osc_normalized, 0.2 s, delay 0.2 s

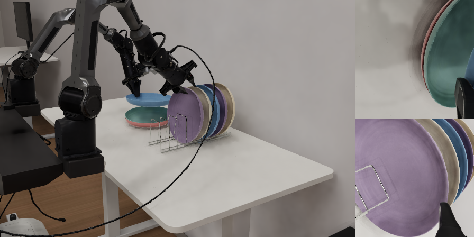R 427 -140 219, 78 29 -56, 63 -38 68, 29. L 449 293 105, 4 -39 -92, 14 -91 39, 3. Camera -292 -1201 498, 51 81 -29, 84 -54 0

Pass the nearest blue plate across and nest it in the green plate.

[-0.002, -0.001, 0.000, 0.000, 0.000, 0.000, 0.40, 0.005, 0.010, 0.003, 0.001, -0.008, -0.001, 1.00]
